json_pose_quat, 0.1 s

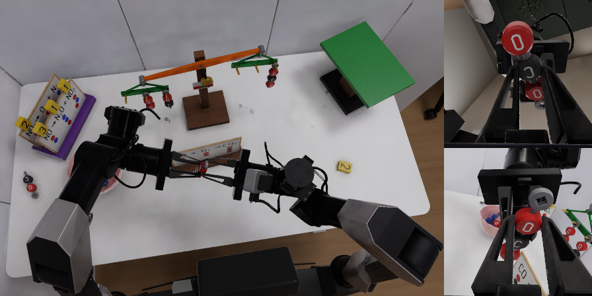R 266 19 277, 31 95 8, 89 -32 33, 23. L 273 44 257, -25 -93 -27, 87 -34 36, 23. Camera 84 16 944, 32 -5 -95, -15 -99 0
{"right": {"position": [0.266, 0.019, 0.277], "rotation": [0.324, -0.473, -0.485, -0.660], "gripper": 0.023}, "left": {"position": [0.273, 0.044, 0.257], "rotation": [0.453, 0.714, 0.355, -0.399], "gripper": 0.023}}

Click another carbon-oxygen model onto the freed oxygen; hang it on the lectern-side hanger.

{"right": {"position": [0.267, 0.020, 0.276], "rotation": [0.324, -0.474, -0.485, -0.660], "gripper": 0.000}, "left": {"position": [0.273, 0.044, 0.256], "rotation": [0.452, 0.712, 0.357, -0.401], "gripper": 0.038}}
